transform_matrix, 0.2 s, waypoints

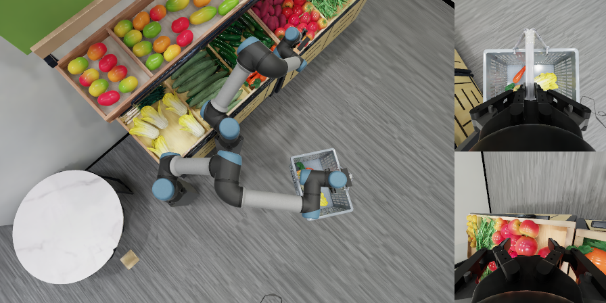R 152 -1075 356, 0 -61 -79, 0 79 -61, 85. L -592 -434 508, -14 -22 -96, -85 53 0, 17. Camera -286 42 1839, 15 -14 -98, -69 -72 0
right matrix: -1.000 -0.003 0.003 0.152 -0.005 0.793 -0.609 -1.075 -0.001 -0.609 -0.793 0.356; gripper: 0.085
left matrix: -0.516 -0.846 -0.139 -0.592 -0.816 0.534 -0.223 -0.434 0.263 -0.002 -0.965 0.508; gripper: 0.017

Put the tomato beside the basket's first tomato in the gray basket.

right matrix: -1.000 -0.001 0.005 0.153 -0.004 0.790 -0.613 -1.107 -0.004 -0.613 -0.790 0.321
left matrix: -0.514 -0.847 -0.139 -0.591 -0.816 0.532 -0.224 -0.434 0.264 -0.002 -0.965 0.507; gripper: 0.000
